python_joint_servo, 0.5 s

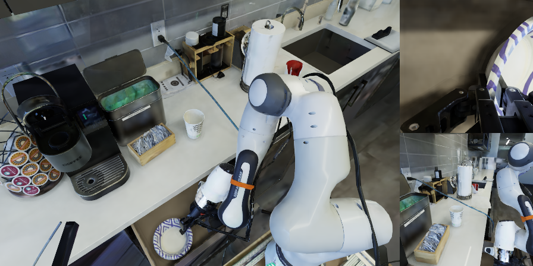R joints -29 56 24 -152 -45 201 23, 289 231 44, -4 60 -80, -8 80 60, 15. Camera 5 335 1021, 54 -34 -77, -53 -85 0
arm.servo_j([-0.499, 0.970, 0.423, -2.661, -0.792, 3.511, 0.407])
arm.gripper.move(0.015)

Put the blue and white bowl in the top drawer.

arm.servo_j([-0.513, 0.976, 0.430, -2.664, -0.793, 3.492, 0.404])
arm.gripper.move(0.014)
